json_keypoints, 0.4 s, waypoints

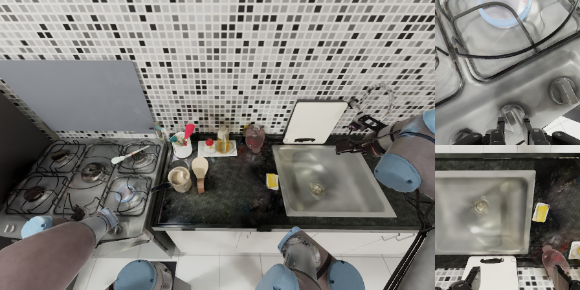R 373 -397 451, 45 0 -89, 0 100 1, 87. L 200 648 68, 24 0 -97, -44 -89 -11, 25. Camera -49 71 1006, 63 1 -78, 1 -100 0
{"right": {"points": [319.5, -397.1, 558.5, 373.2, -450.3, 450.9, 373.5, -343.0, 451.5]}, "left": {"points": [171.2, 647.7, 184.3, 190.7, 627.7, 65.5, 210.3, 667.7, 70.4]}}

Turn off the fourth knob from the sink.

{"right": {"points": [319.5, -397.1, 558.5, 373.2, -450.4, 451.0, 373.5, -342.9, 451.6]}, "left": {"points": [167.2, 647.5, 201.5, 188.2, 627.5, 83.0, 205.0, 667.6, 87.3]}}
